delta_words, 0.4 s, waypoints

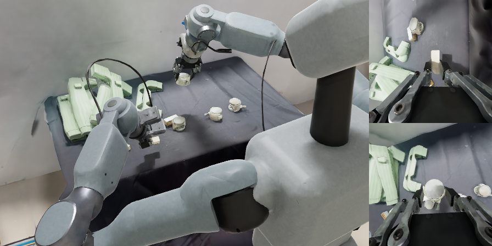R -8 742 1188, -20 92 35, 96 11 26, 50. L -115 843 958, 19 80 57, 29 51 -81, 18. Camera 900, 0 62 78, 100 0 0

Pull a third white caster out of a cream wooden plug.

R right 57 down 64 away 66 tipaway 7 cw 2 tipright 3 close 43 L left 40 down 9 near 23 tipnear 17 ccw 10 tipright 11 close 18
